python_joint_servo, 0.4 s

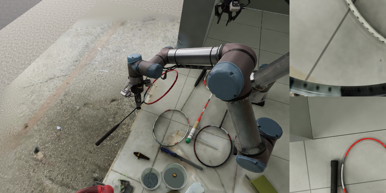R joints 51 -112 98 -76 -90 -120, 334 -300 404, 0 0 -100, -99 15 0, 44. L joints 75 -56 84 -103 -76 -49, 645 227 74, -17 30 -94, -50 79 34, 8. Camera 357 816 1007, 24 -57 -79, -92 -39 0
right.servo_j([0.891, -1.950, 1.713, -1.331, -1.579, -2.091])
right.gripper.move(0.044)
left.servo_j([1.301, -0.976, 1.464, -1.798, -1.333, -0.853])
left.gripper.move(0.008)

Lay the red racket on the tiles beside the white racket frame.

left.servo_j([0.963, -1.046, 1.617, -1.807, -1.129, -1.631])
left.gripper.move(0.000)
